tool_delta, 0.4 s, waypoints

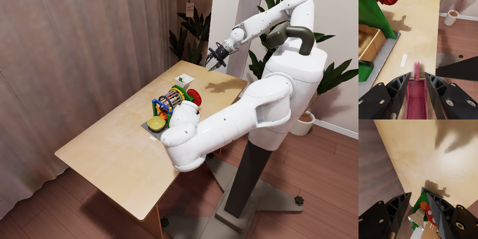R 171 653 1146, -65 76 -8, 64 48 -60, 36. L 78 810 746, 20 89 42, 91 -1 -41, 36. Camera 856, 0 69 72, 100 0 0

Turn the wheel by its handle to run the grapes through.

R477530527489484512501 L521488461499498503501
